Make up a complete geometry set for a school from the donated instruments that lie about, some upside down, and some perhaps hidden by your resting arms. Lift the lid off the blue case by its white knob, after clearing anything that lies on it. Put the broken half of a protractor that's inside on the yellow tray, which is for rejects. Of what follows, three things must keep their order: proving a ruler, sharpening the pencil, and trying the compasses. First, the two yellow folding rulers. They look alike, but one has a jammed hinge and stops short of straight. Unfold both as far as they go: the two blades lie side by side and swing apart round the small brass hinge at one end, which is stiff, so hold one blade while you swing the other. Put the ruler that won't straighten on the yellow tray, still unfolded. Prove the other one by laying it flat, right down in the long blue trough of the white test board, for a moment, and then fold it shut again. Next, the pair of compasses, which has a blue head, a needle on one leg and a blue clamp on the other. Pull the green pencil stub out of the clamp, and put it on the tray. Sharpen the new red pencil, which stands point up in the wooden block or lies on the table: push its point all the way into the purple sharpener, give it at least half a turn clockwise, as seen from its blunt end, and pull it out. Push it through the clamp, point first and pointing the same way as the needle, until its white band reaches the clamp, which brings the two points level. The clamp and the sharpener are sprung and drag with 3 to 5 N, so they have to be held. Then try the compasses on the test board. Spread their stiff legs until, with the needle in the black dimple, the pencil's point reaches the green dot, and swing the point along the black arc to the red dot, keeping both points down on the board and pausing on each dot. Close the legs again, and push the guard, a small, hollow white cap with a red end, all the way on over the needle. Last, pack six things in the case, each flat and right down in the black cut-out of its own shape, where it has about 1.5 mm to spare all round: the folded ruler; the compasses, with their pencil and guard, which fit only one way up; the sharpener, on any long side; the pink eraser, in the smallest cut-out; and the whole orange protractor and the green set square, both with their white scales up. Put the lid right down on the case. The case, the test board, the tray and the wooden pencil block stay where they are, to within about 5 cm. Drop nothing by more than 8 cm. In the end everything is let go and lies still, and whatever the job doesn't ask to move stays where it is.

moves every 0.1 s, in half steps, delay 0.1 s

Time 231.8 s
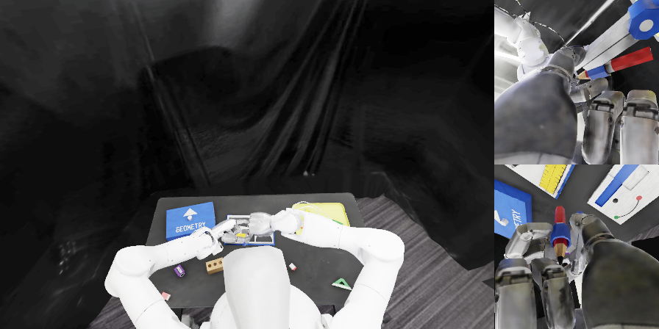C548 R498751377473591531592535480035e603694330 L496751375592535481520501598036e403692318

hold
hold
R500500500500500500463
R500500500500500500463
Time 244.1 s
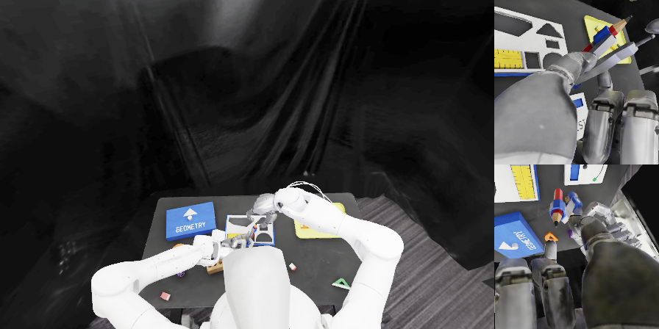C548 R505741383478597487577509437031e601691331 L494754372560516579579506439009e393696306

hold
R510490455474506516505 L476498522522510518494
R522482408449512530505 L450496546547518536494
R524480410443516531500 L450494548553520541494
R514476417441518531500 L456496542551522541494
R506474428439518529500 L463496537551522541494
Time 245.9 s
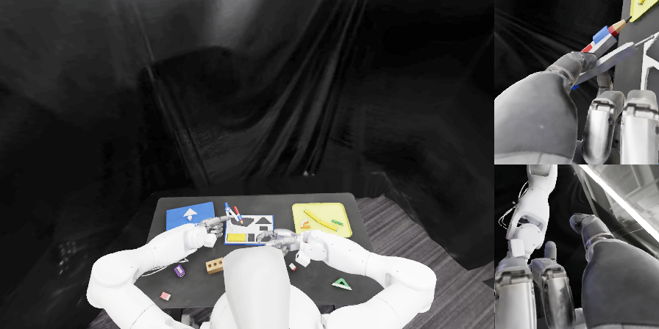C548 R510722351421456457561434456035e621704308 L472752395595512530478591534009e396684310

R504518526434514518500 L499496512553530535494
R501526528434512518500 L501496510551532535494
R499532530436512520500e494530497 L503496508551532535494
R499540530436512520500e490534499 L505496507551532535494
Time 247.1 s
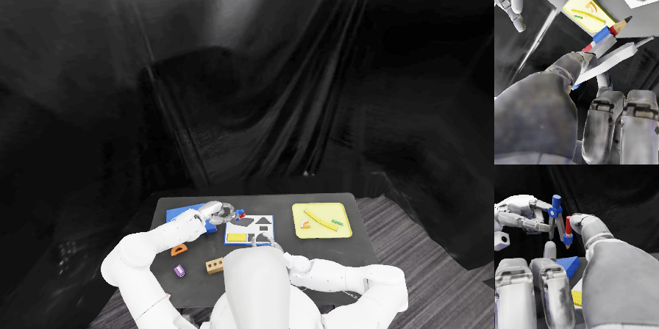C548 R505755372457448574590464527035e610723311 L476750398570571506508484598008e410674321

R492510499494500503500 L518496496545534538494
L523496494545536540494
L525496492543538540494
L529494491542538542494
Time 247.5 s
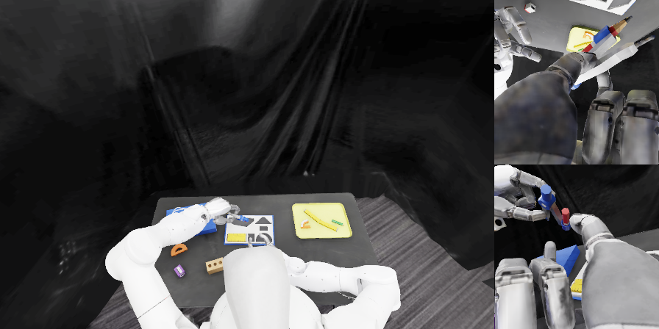C548 R503759373460453579591470528035e607727313 L480750397549586516542460581008e416668323

L533496487542538544494e550452504
L540496482542538544494e556452501
L542496478540536544494
L549494474538536544494
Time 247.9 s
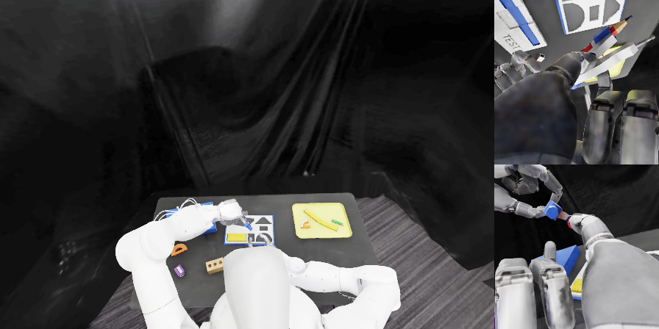C548 R503759373460453579591470528035e607727313 L488750393526590534576459551008e428658324

L555494471538536546494
L532498483522520526494e533476491
L506500497506504505494e486502499
hold
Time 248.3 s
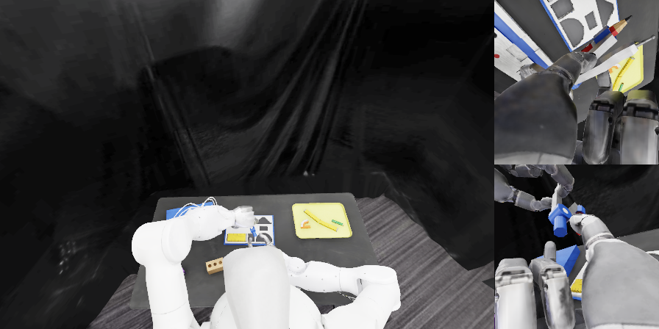C548 R503759373460453579591470528035e607727313 L496749389512586549592472527008e442649322

hold
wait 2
R493494515502500502500
R485488531503500506500
R483484531
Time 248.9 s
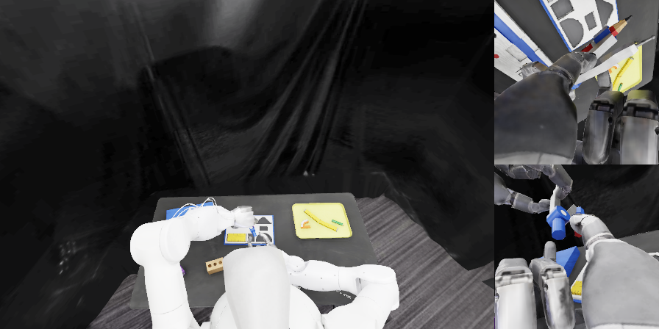C548 R502758375461452579592471528035e606727313 L496749389513586549592471527008e440650322

R486484525
R490486519
R493490513
R495494508
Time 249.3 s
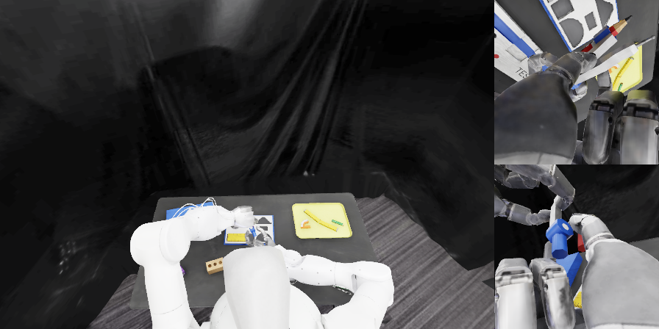C548 R499755380462451578592472528035e604727316 L496749389513586549592471527008e440650322

R498496504
R498498502
hold
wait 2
R500498500500500500463
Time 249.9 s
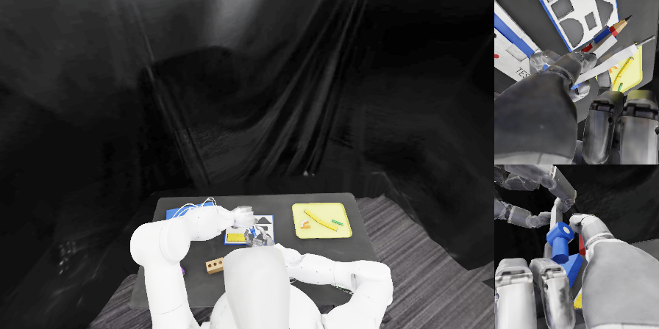C548 R499755381462451578592472528035e603727316 L496749389513586549592471527008e440650322

R500498500500500500463
R500500502500500500484
R500500502500500500484
R500500500500500500484
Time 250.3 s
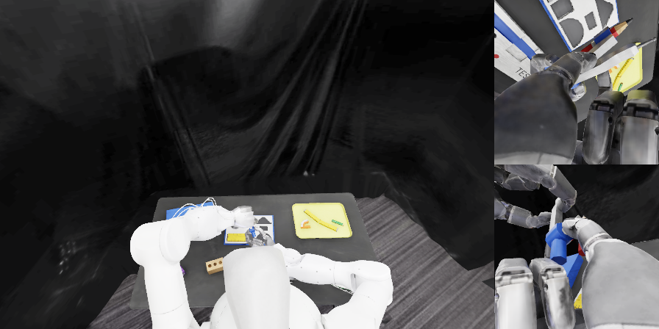C548 R499755381461451578592472528018e603727316 L496749389513586549592471527009e440650322

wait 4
L500500500500500500519
L500500500500500500519
L500500500500500500512
hold
hold
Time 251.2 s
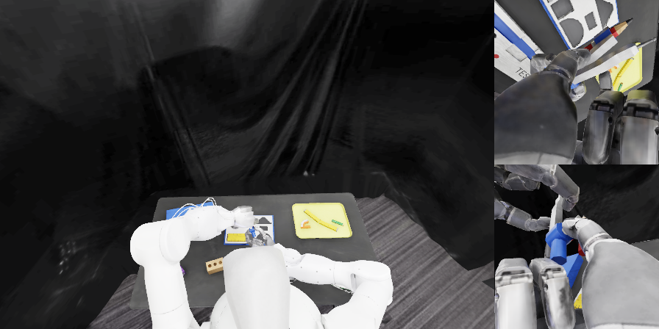C548 R499755381461451578592472528018e603727316 L496749389513586549592471527022e440649322

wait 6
L499484492
L495468484
L496462482
L496462480e468480473
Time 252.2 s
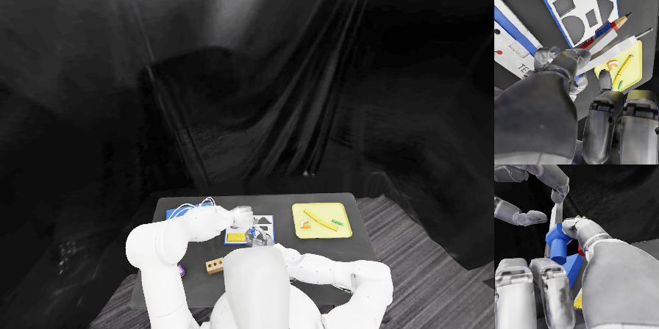C548 R499755381461451578592472528018e603727316 L495745387513586549592471527022e438647319

L452488478488486495500e440496476
L410516478477470488500
L399526479475466486500
L399526479475466486500
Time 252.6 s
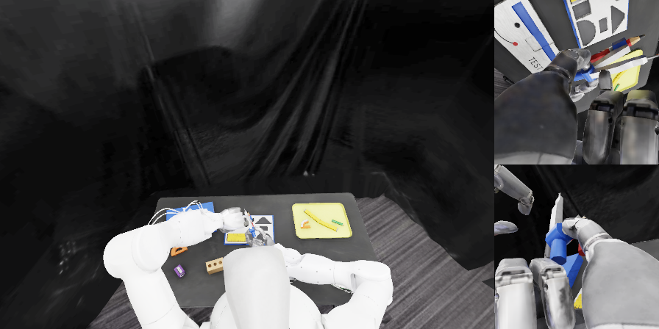C548 R499755381461451578592472528018e603727317 L482744382511591541585470543022e427646314

R480484482528486497490 L402526477475466484500
R461468466555470495490 L402526477475466484500
R456468458559466495490 L400526477475466486500
R456472454559466495490 L400526477475466486500
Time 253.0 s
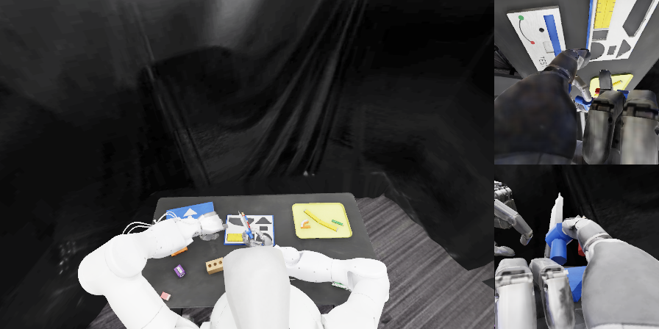C548 R494750376450434556587462532018e600727319 L461750377513596525567472569022e413650308

R460478450559466495490 L445514489487482493500
R463482446559466495490 L488502499
R467488445559464495490
R471494443559464495490
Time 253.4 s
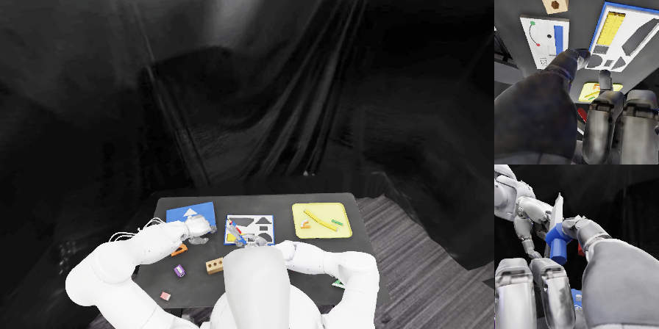C548 R485746365439421507576444531018e593726325 L451753374515597519557476578022e407652305

R475502444559466495490
R477506444557466493490
R481512446557464493490e461472533
R485516448559464493490e461470533
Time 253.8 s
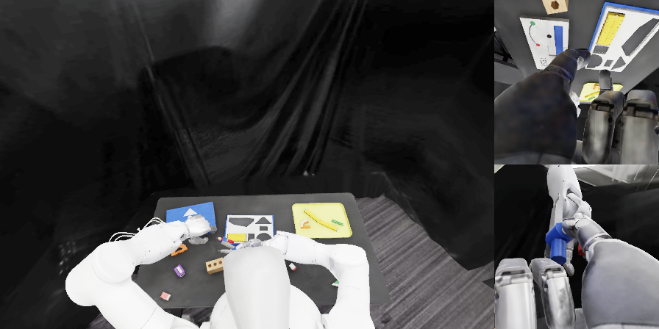C548 R480747353440432457566428521018e586723330 L451753374515597519557476578022e407652304

R488520453559464493490
R492526457557466493490
R493530463557466491490
R497532470559466491490
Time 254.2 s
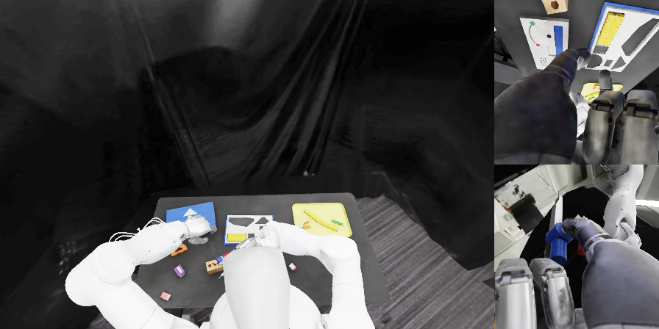C548 R479751344453460422559419506018e579719335 L451753374515597519557476578022e407652304

R500534476559466491490
R500534480557466491490
R501536486557468489490
R503538492559468489490
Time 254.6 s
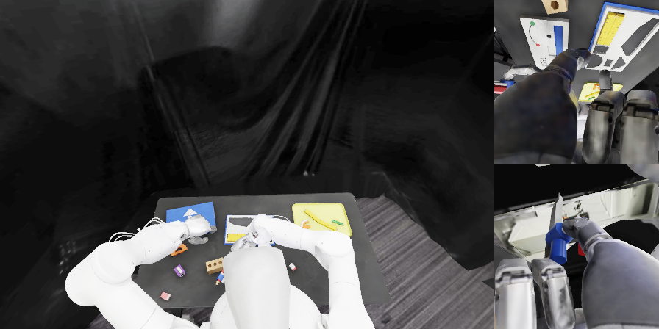C548 R479760338478510403554418480018e573714339 L451753374515597519557476578022e407652304

R504536502559468489490e478456518
R503534506559468489490e476446518
R503532514561470489490
R502530518561472489490
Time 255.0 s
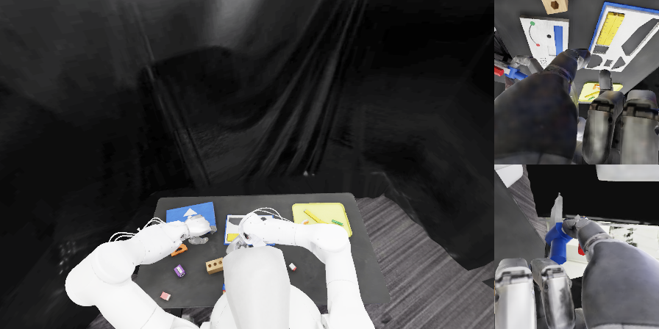C548 R480768339504554416555428457018e568705342 L451753374515597519557476578022e407652304

R502526526561472487490
R501520530561472487490e469446509
R499514534561472489490e469444507
R497510538561472489490
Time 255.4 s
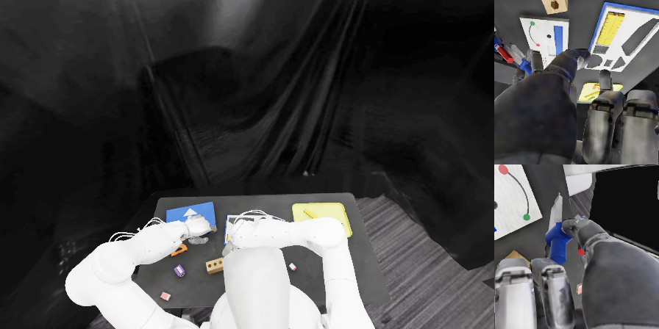C548 R480774345525584452561448440018e563696344 L451753374515597519557476578022e407652304

R493508537561476489490
R491504537559476489490
R494520524537484493490
R497538508514494499490
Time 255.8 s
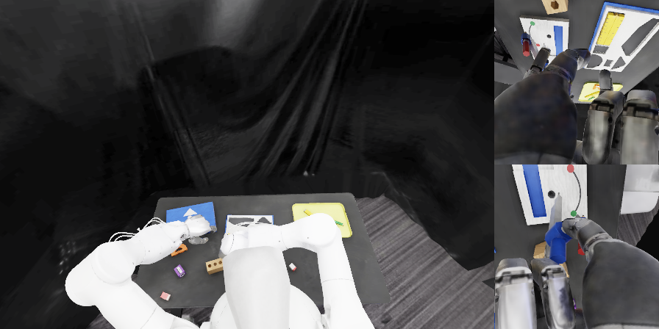C548 R479775352536593495569469434018e557690344 L451753374515597519557476578022e407652304

R500526502
R498506500
hold
hold
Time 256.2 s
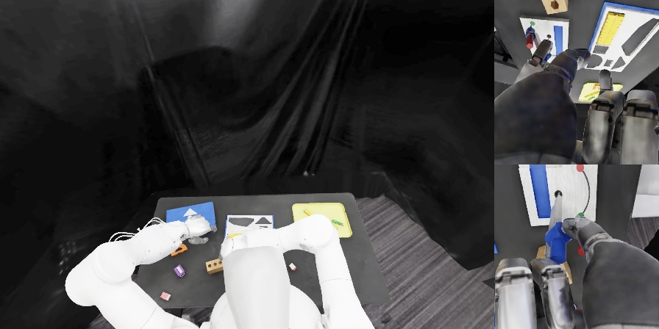C548 R479780353537593502570473434018e555691344 L451753374515597519557476578022e407652304

hold
R498504502500502498490
R498506502
R498506502
R498506502498502498490
R498504500
